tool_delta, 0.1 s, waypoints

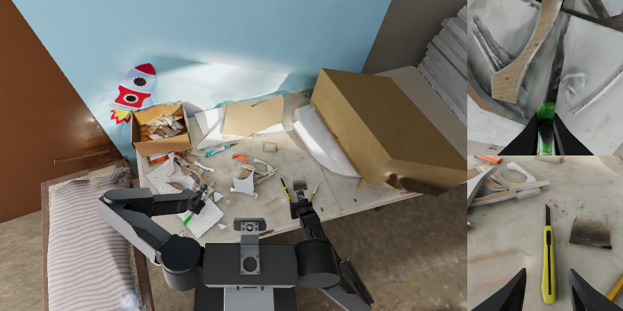R 261 1281 444, -22 61 76, 96 0 28, 42. L -214 1315 416, 0 100 0, 85 0 -53, 13. Camera 1355, -2 88 48, 100 2 0

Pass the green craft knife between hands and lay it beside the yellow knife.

R501500500500500500501 L506499464501500500488
